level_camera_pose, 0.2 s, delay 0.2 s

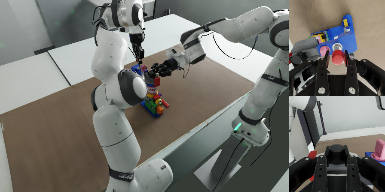R 41 596 769, -80 1 -60, -59 13 79, 29. L -28 572 864, 8 99 -12, -36 14 92, 36. Camera 868, 0 70 71, 100 0 0
R510649442420501440441513579029 L493643466508599488464514592036

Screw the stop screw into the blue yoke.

R510649442420501440441513579000 L492641466508599490464512592036
